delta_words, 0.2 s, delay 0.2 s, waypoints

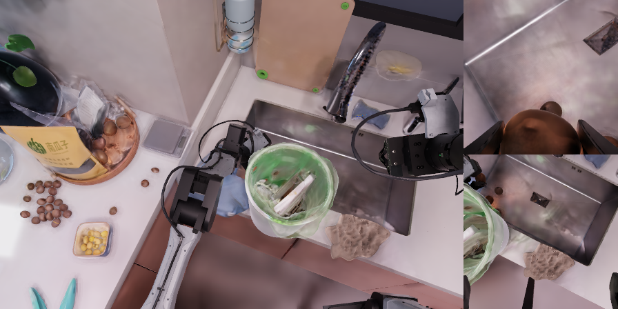R 325 527 265, -4 89 45, 99 -2 12, 98. L 68 1000 506, 53 74 41, 56 6 -83, 50. Camera 842, -2 89 45, 100 2 0

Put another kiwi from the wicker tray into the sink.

R right 0 open 1 L right 17 up 2 away 3 tipaway 1 cw 2 tipright 1 close 2
